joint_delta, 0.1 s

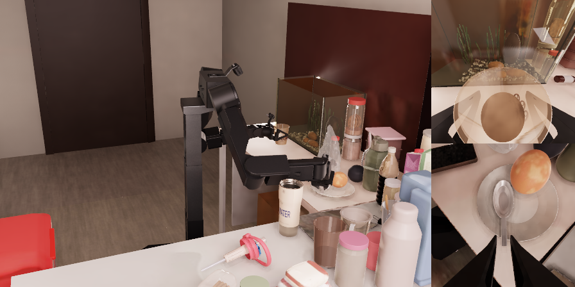R joints -17 51 14 -79 -51 59 55, 520 -352 55, 29 48 -83, 85 -52 0, 24. L joints -9 -10 -1 109 10 12 -18, 533 273 93, 98 12 -15, 12 -99 3, 82. Torso joints 50. Base. Camera -205 -2019 896, 15 93 -34, 99 -16 0

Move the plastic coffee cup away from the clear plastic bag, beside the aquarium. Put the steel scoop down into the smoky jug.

R500500500500500500500501 L499490513492510498503495 B500500500
